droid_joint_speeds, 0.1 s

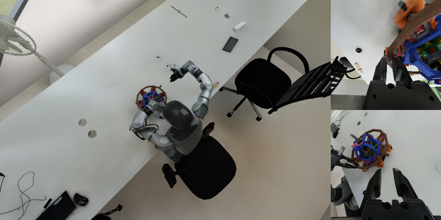R joints -58 -72 34 30 50 38 72, 324 -222 152, 31 69 -65, 66 -65 -38, 24. L joints -100 30 -84 -5 72 -58 -23, 224 -57 88, 12 -36 -92, 96 28 1, 11. Camera -76 196 1235, 23 -20 -95, -68 -74 -1

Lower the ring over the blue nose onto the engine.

[0.00, 0.00, 0.00, 0.00, 0.00, 0.00, 0.00, 0.71, 0.07, -0.02, -0.04, 0.01, 0.07, 0.06, 0.01, 1.00]
